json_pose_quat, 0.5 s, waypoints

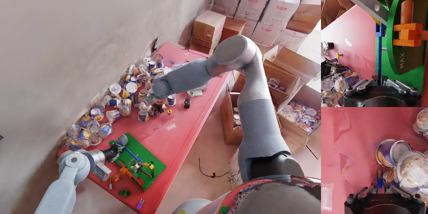R 524 -432 19, 21 -8 -98, 91 -35 22, 13. L 498 -151 86, -1 -70 -71, 10 71 -70, 8. Camera 149 61 906, 34 -50 -80, -82 -57 0
{"right": {"position": [0.524, -0.432, 0.019], "rotation": [0.091, 0.820, 0.562, 0.063], "gripper": 0.013}, "left": {"position": [0.498, -0.151, 0.086], "rotation": [0.013, 0.046, 0.924, -0.380], "gripper": 0.008}}

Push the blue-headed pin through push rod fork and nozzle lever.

{"right": {"position": [0.518, -0.429, 0.026], "rotation": [0.091, 0.820, 0.561, 0.065], "gripper": 0.000}, "left": {"rotation": [0.012, 0.046, 0.924, -0.380], "gripper": 0.000}}
